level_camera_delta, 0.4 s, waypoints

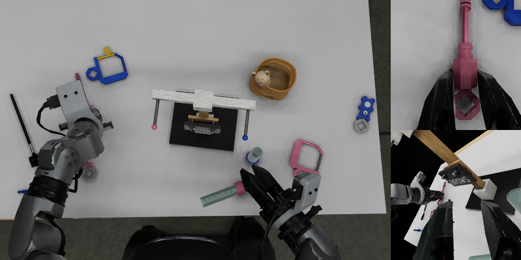R 97 889 90, -59 19 78, 65 69 32, 26. L -215 1012 219, -15 86 49, 94 -2 33, 22. Camera 1028, 0 98 18, 100 0 0

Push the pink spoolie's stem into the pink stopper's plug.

R500500500500500500501 L500501500500500500515
